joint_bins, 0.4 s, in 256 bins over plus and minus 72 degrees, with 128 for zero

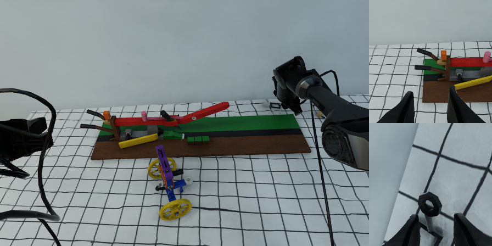R joints 7 149 -135 -24 56 91, 609 -296 27, 46 -30 -84, -87 -34 -35, 26. L joints 1 40 -41 0 29 0, 264 293 293, 89 0 -45, -1 -100 -1, 24. Camera -9 26 550, 72 3 -70, 0 -100 -5

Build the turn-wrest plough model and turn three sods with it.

128 131 125 128 129 127 68 128 128 128 128 128 128 60
